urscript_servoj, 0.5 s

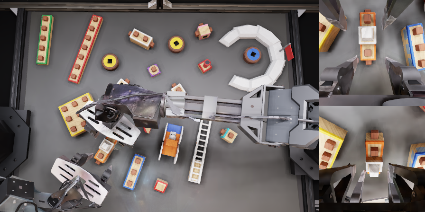R joints -8 50 -40 20 73 109, 4 140 62, -32 21 -92, -51 -86 -2, 56. L joints -26 5 42 27 44 75, -60 165 32, 27 -18 -95, -52 -85 1, 55. Camera 3 0 712, 14 0 -99, 0 -100 0
servoj([-0.1426, 0.8767, -0.7068, 0.3464, 1.2704, 1.9031]) # right
rq_move(0) # right
servoj([-0.4590, 0.0925, 0.7364, 0.4713, 0.7713, 1.3068]) # left
rq_move(5) # left

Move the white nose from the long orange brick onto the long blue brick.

servoj([-0.1234, 0.9092, -0.7019, 0.3489, 1.2496, 1.8989]) # right
servoj([-0.4341, 0.1330, 0.7559, 0.4920, 0.7298, 1.2911]) # left
rq_move(0) # left
